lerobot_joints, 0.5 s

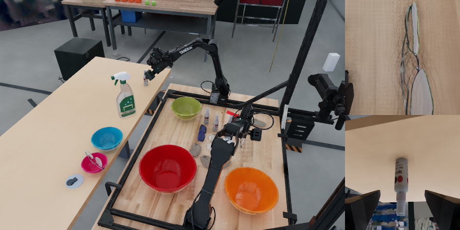R joints -86 108 75 -13 12 12, 503 -463 135, 68 -17 -71, 24 97 -1, 72. L joints -14 132 100 -17 -2 -12, -138 -113 68, -13 -62 -77, -99 6 11, 79. Camera -33 887 981, 21 -74 -64, -96 -27 0
{"right_j1.pos": -86.3, "right_j2.pos": 108.4, "right_j3.pos": 74.6, "right_j4.pos": -12.9, "right_j5.pos": 12.5, "right_j6.pos": 12.5, "right_grip.pos": 91, "left_j1.pos": -13.7, "left_j2.pos": 132.2, "left_j3.pos": 99.6, "left_j4.pos": -17.4, "left_j5.pos": -2.1, "left_j6.pos": -12.0, "left_grip.pos": 99}

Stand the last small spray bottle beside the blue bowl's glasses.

{"right_j1.pos": -86.3, "right_j2.pos": 108.4, "right_j3.pos": 74.6, "right_j4.pos": -12.9, "right_j5.pos": 12.5, "right_j6.pos": 12.5, "right_grip.pos": 92, "left_j1.pos": -4.2, "left_j2.pos": 119.9, "left_j3.pos": 75.0, "left_j4.pos": 2.9, "left_j5.pos": 21.2, "left_j6.pos": 8.1, "left_grip.pos": 100}
